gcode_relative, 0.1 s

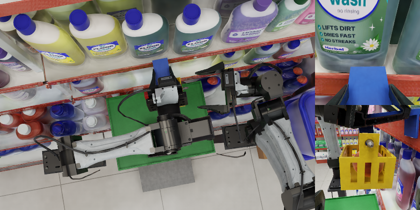R 140 -119 270, 7 100 1, 100 -7 0, 92. L 187 -15 344, 97 2 -22, 4 -100 8, 40. Camera -4 23 1370, 11 -1 -99, -13 -99 0

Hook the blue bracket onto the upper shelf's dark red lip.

T1 G91 G1 X0.0 Y0.0 Z0.0 A0.0 B0.0 C0.0 S93.4
T2 G91 G1 X0.1 Y-18.7 Z0.3 A-1.5 B-1.1 C0.0 S0.0
